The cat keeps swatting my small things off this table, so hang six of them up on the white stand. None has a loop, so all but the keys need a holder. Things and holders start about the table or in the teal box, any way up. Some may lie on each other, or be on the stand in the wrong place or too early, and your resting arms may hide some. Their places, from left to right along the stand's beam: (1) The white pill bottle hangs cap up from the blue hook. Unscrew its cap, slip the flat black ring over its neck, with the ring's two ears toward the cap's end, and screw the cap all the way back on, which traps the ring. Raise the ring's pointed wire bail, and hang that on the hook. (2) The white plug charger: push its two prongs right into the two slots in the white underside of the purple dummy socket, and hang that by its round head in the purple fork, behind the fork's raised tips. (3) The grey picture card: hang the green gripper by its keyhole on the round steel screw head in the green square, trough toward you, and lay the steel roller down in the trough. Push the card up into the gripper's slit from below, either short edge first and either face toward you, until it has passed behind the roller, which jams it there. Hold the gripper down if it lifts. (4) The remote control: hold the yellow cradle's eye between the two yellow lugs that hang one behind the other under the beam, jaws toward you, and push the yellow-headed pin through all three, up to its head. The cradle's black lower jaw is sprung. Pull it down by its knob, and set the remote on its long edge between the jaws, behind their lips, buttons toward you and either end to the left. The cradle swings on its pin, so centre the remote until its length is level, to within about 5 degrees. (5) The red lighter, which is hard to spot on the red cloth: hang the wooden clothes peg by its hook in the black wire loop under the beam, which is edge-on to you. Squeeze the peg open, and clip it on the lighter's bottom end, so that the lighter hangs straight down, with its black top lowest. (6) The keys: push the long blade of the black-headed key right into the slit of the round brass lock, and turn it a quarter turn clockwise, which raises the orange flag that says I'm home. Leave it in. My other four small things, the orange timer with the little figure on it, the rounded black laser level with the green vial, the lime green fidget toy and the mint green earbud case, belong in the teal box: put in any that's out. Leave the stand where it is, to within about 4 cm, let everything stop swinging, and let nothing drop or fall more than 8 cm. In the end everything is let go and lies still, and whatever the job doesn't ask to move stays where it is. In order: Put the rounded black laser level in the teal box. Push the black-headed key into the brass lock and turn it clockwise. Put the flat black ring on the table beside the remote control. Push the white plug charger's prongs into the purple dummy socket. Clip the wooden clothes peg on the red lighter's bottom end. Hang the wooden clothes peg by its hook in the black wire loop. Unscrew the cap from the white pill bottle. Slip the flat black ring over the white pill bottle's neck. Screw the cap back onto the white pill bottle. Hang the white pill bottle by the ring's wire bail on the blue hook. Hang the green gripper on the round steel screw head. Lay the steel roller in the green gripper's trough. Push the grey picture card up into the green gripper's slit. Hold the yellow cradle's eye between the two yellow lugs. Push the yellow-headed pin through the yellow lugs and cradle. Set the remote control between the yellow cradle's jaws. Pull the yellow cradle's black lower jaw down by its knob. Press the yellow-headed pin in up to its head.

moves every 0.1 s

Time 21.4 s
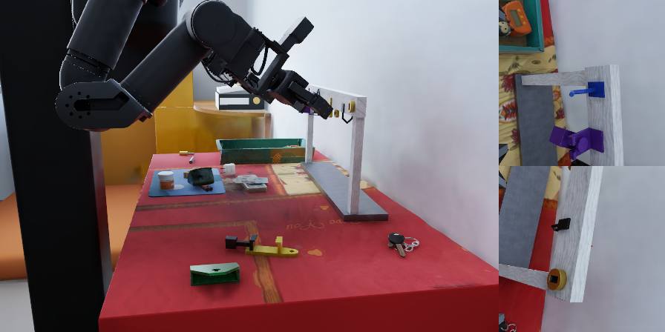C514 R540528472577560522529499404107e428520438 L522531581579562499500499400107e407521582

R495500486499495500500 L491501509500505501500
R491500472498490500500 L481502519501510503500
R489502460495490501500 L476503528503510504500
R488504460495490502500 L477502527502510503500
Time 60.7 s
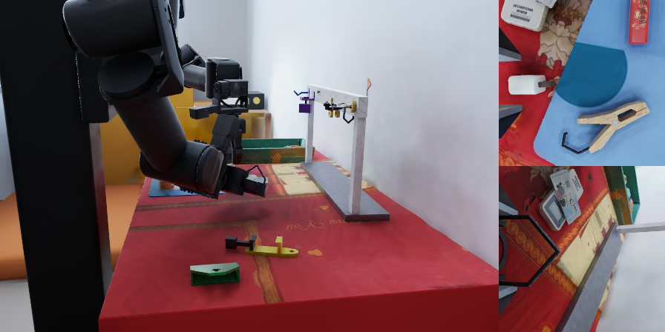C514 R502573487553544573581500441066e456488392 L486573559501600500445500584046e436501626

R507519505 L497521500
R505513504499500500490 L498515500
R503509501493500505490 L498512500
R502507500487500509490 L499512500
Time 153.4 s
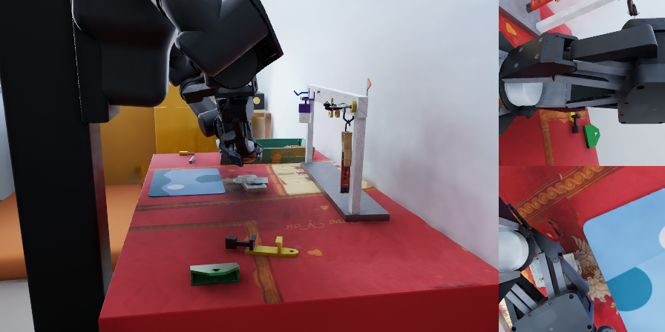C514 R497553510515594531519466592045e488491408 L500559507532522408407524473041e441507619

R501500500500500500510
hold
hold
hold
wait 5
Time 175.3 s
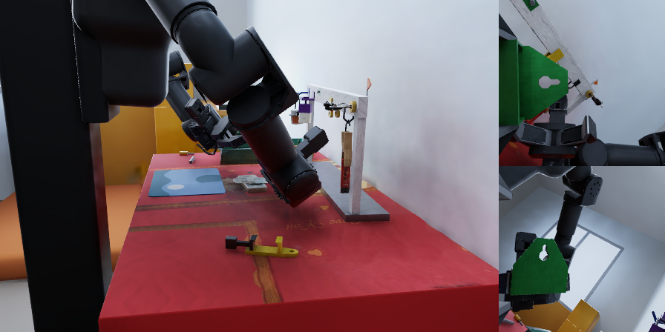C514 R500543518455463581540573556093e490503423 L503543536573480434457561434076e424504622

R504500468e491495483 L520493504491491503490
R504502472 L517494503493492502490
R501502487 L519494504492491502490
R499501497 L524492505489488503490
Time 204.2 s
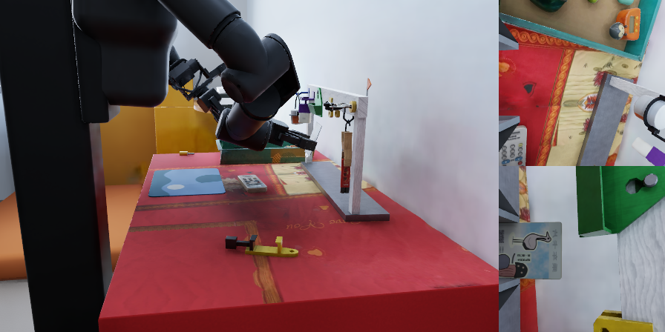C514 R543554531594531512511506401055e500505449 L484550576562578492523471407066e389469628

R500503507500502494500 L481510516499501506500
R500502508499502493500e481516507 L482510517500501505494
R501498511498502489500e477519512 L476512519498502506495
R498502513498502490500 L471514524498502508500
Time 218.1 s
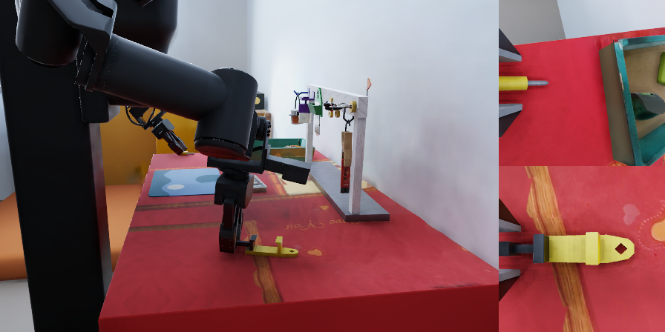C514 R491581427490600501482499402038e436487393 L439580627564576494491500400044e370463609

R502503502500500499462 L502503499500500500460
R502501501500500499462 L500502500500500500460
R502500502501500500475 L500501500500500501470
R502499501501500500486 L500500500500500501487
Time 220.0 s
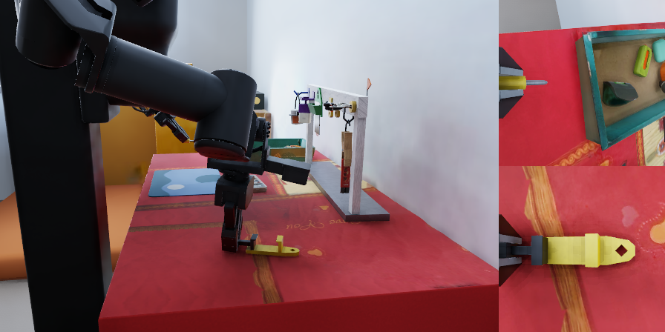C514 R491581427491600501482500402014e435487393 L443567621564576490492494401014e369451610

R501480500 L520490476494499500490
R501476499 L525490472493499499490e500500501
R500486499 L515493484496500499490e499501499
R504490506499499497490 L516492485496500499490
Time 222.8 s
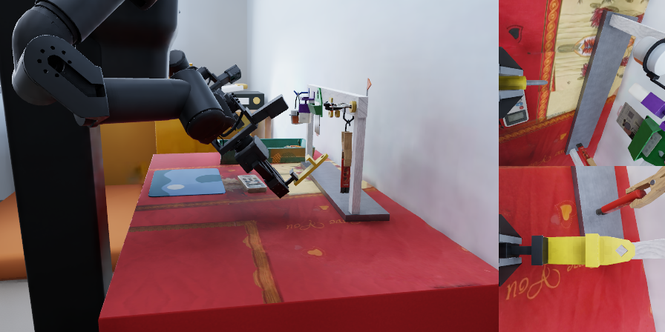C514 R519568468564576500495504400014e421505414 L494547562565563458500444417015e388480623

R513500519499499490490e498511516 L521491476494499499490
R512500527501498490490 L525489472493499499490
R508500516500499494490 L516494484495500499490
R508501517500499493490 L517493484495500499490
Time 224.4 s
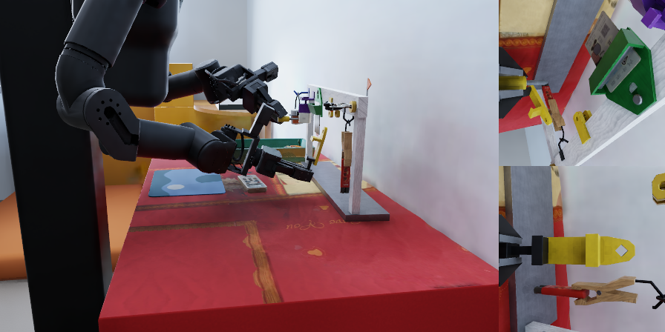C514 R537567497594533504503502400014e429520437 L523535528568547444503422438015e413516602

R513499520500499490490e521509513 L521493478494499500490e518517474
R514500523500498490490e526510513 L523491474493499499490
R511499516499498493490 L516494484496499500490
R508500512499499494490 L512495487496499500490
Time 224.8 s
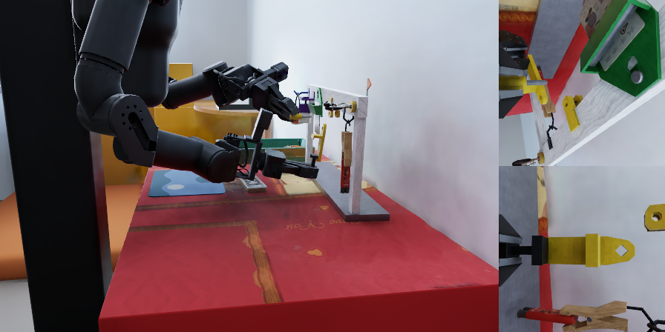C514 R541566504598521506505502400014e436523441 L530533520568543441504417444015e420521594

R508499512500499494490 L513495487496499500490
R508501512500499495490e520504506 L512495487497500500490
R507500510499499495490e521503502 L510495490497500500490
R506499508499499496490 L508497491
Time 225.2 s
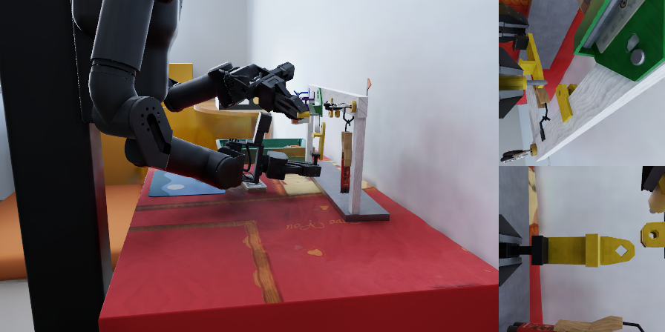C514 R544566508599514506506501400014e442524444 L534531515569541440504415447015e424523590

R505499507499499497490 L507498493498499500490
R504499506 L506498494
R504499504500500498490e515501499 L505498495
R503499504500500497490e517501499 L505498496498500500490e507500503
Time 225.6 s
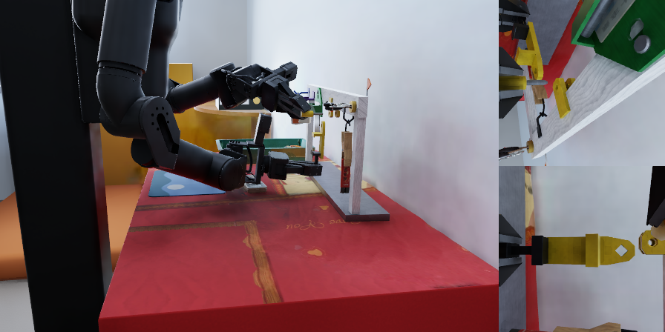C514 R545566510599511506506501400014e445525445 L536530513569540439505414449015e425524588

R504499506499499497490 L505498496e507499504
R503500505 L504500496
R503500503 L503500497
R502499501e506500499 L502500499
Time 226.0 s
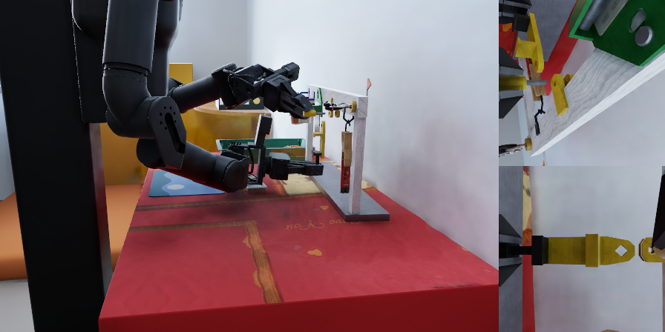C514 R545566511599510507507500400014e448525446 L537530512569539439504414450015e427524588

hold
hold
hold
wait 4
R503500500
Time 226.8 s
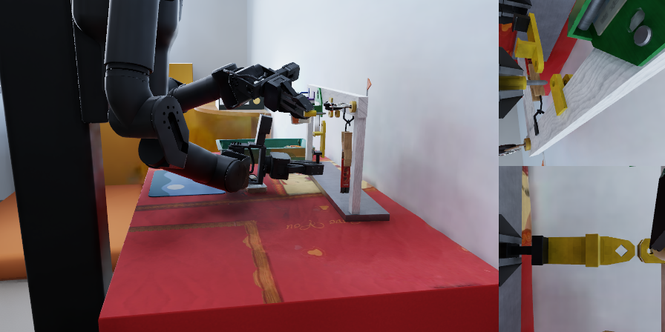C514 R546566511599509507507500400014e449525446 L537530512569539439504414450015e427524588

R505500500
R506500501
R506500501
R507500500e512499496
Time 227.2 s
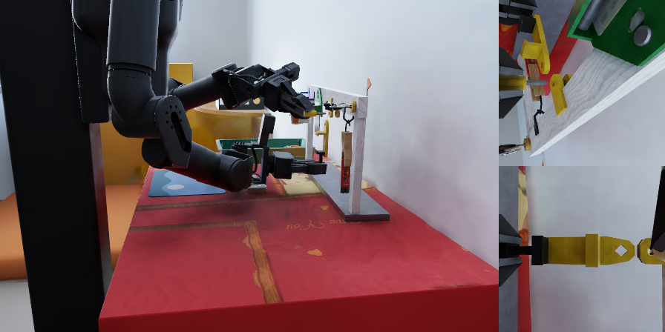C514 R548566512599510506506500400014e451525446 L537530512569539439504414450015e427524588

R507500500e513499495
R507498502
R506499502
R505501501
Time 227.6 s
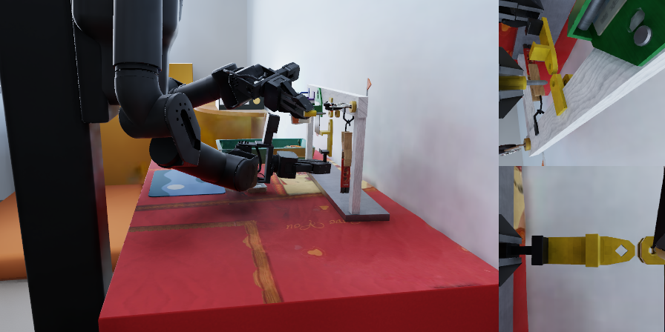C514 R551565512599509507507500400014e454525445 L537530512569539439504414450015e427524588

R504498500
R503496500e507498493
R503495500e508498492
R502494502
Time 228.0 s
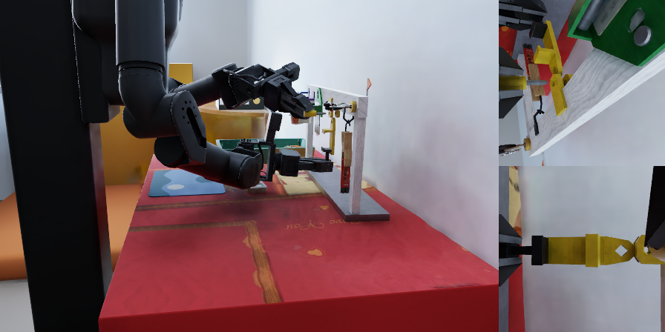C514 R552564512599509507507500400014e456524444 L537530512569539439504414450015e427524588

R500494501
R500494500
R499495500
R499495500
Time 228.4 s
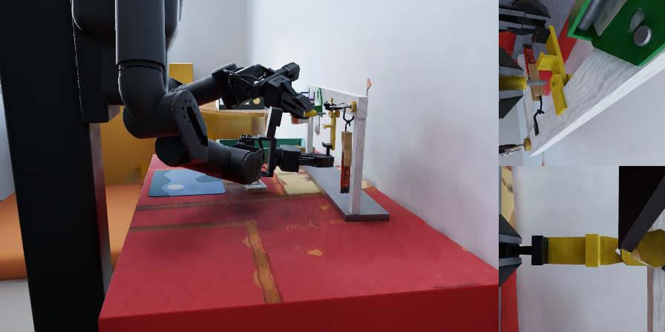C514 R552561512599509507507500400014e457524442 L537530512569539439504414450015e427524588

R499496499
R498496499
R498496499e503498492
R499496499e504498493
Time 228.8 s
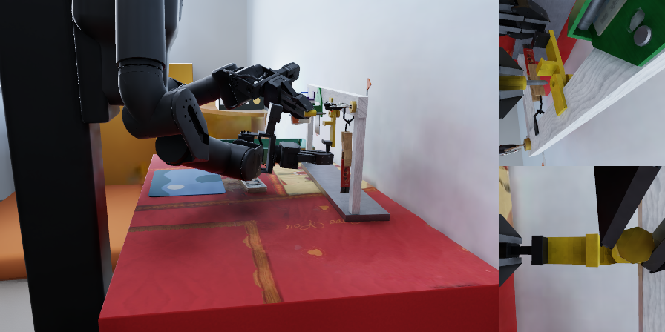C514 R552559512599510506506500400014e457523440 L537530512569539439504414450015e427524588

R500497501
hold
hold
hold
L503499500
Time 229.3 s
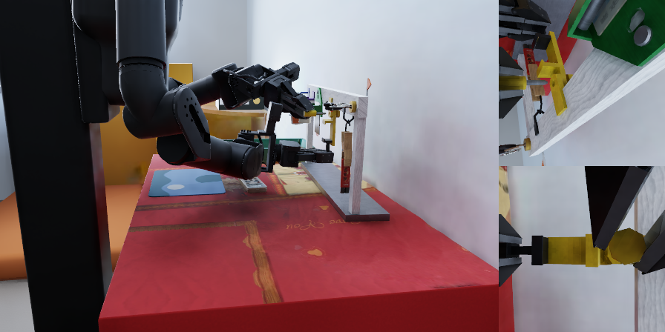C514 R552558512599509507507500400014e458523440 L537530512569539439504414450015e428524588

L505499500500501500490
L504499499
L505500500
L505500500
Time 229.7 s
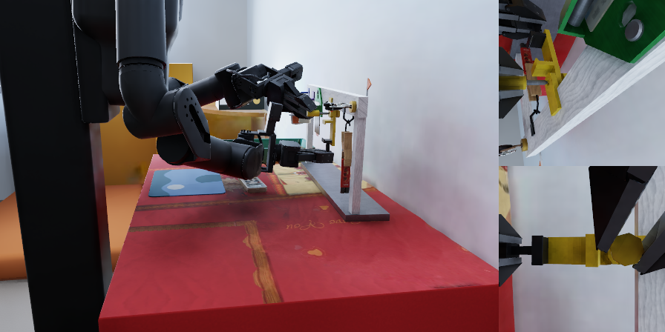C514 R552558512599509507507500400014e458523440 L539530512568539438504414450015e430524588

L506499501e507498507
L506499501e508498508
L506500501
L505500500
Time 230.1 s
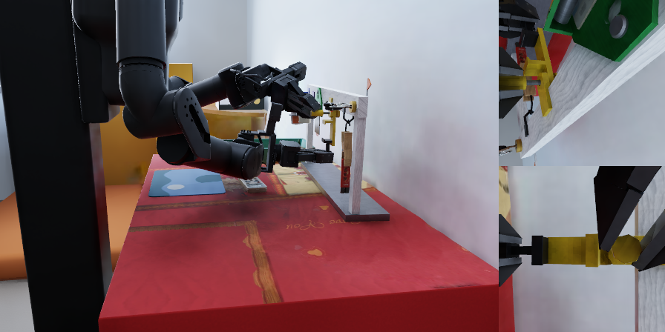C514 R552558512599509507507500400014e458523440 L541530512568539438504414450015e433524590

L505500500
L506500500
L506500500
L506500500
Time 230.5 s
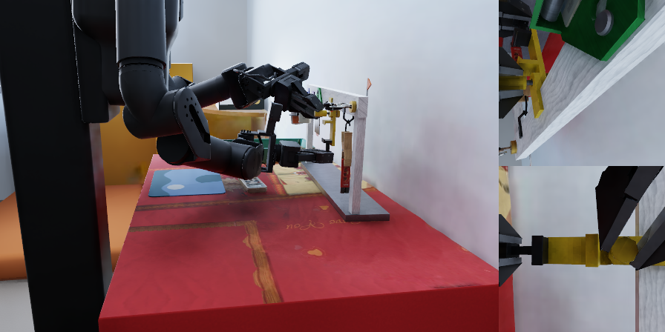C514 R552559512599510507507500400014e458523440 L544530512568539439504414450015e435524590

L506500500e507498505
L503499500e505498507
L502500500
L503500500
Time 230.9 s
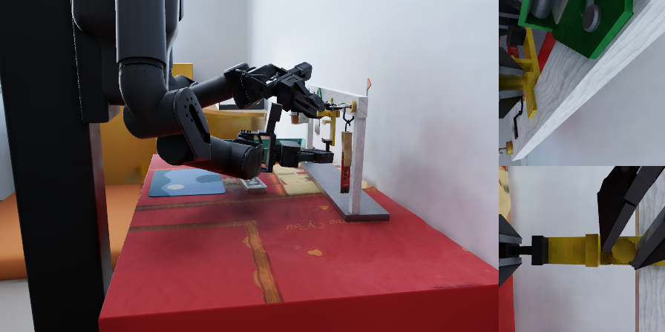C514 R552559512599510507507500400014e458523440 L546530512568539438504414450015e437524591

L502500500
L500500500
hold
L499500501
L498499501
hold
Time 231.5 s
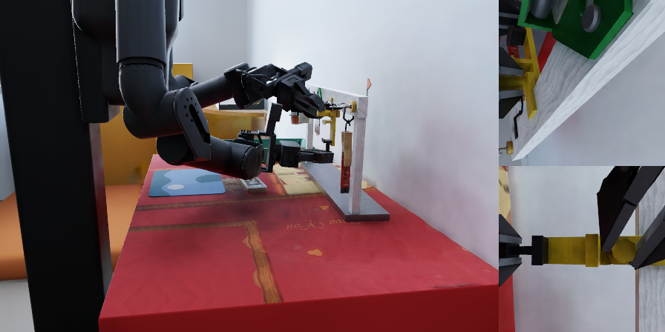C514 R552559512599510507507500400014e458523440 L545530512568539438504414450015e437523591

hold
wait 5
L501500500500500500517
L501500500500500500517
L501500500500500500514
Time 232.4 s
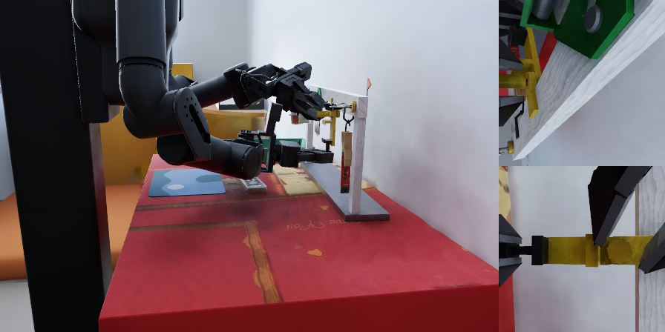C514 R552559512599510507507500400014e458523440 L545530512568539438504414450027e437523591

hold
hold
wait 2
L490495509
L481489517
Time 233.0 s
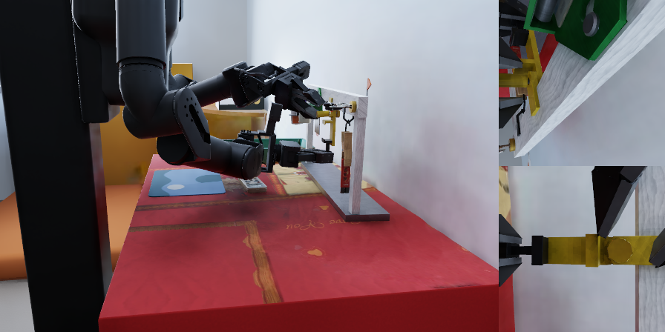C514 R552559512599509507507500400014e458523440 L543528514568539438504413450030e435523593

L475493522500498504500
L473498522499496507500
L476508517497493511500
L480517512496491515500
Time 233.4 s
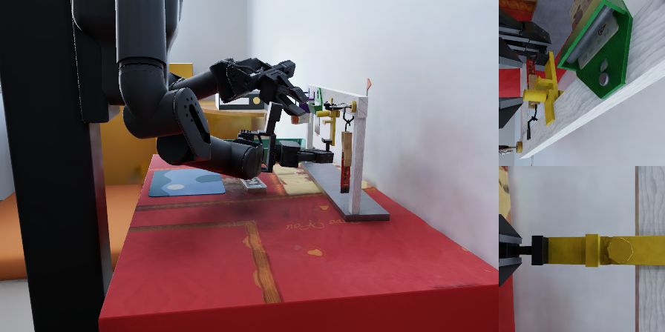C514 R552559512599509507507500400014e458523440 L535528522568545442516414452030e426521597

L481520509495491517509
L482519509495491516508
L483518510496490516510
L482518510495490516506e480501483
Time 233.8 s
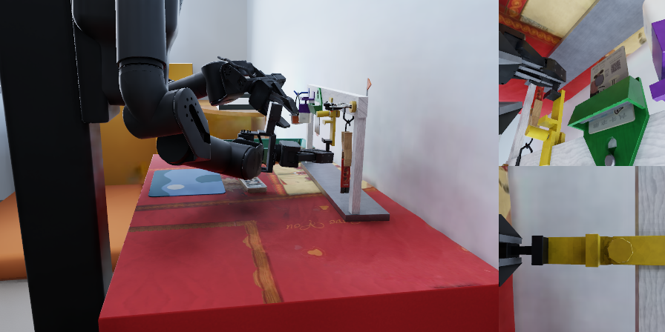C514 R552559512599509507507500400014e458523440 L527537527562559448546419463041e417522592

L483518509495491516508
L483519510496491517505
L483518509495490516508
L483518509495490516505
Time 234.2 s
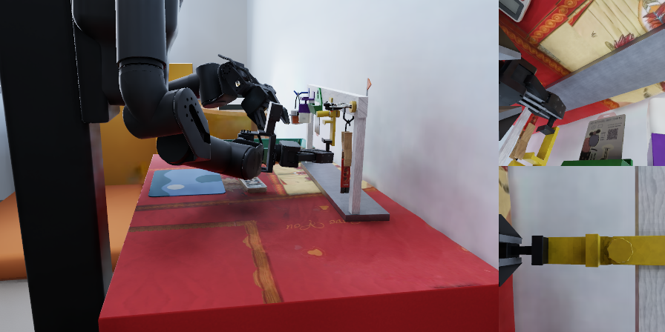C514 R552559512599509507507500400014e458523440 L520545531554570452568431476050e411522586

L482519509496491516508
L483518510496490516505e493498499
L482518509495490516508e495498503
L482518508496492516505
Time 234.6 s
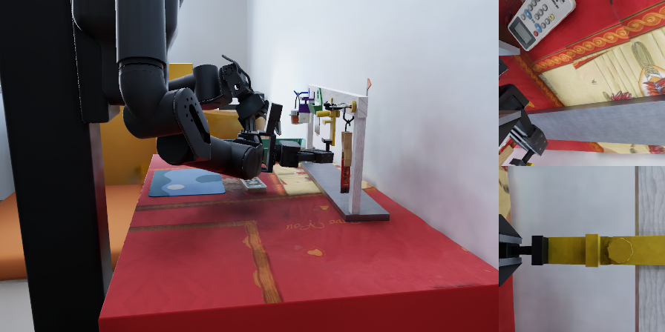C514 R552559512599509507507500400014e458523440 L513553535543578454585448491058e408521584

L482519508496491517508
L483519509495490516505
L482519509495490516508e500498509
L482520511496490517505e504498515
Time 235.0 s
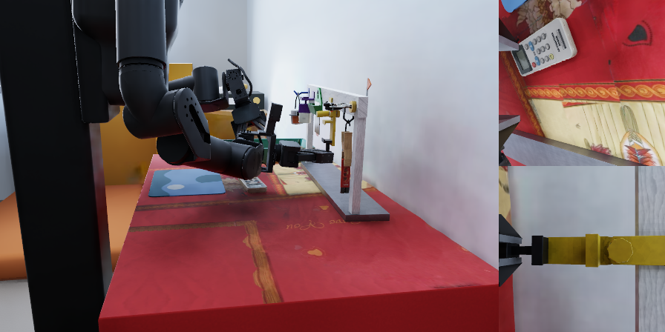C514 R552559512599509507507500400014e458523440 L506561540529584454595471508067e407521583

L484517509497493515508
L487514506497494512505
L491512506498494510500e505499511
L494507503499497506500e507498519
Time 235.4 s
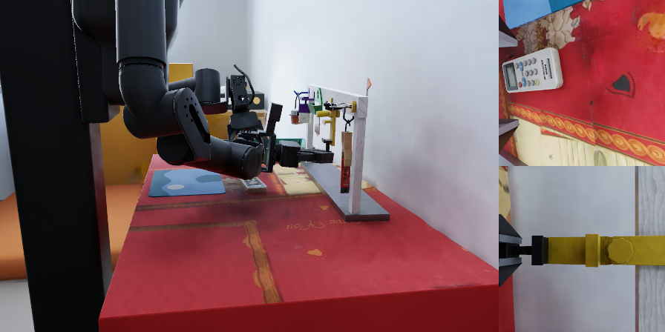C514 R552559512599509507507500400014e458523440 L501567542519586453598488517072e408521586

L496505503500498504505
L495505502499497505505
L494506502498498505500e504498512
L496505502499498504500e506497516
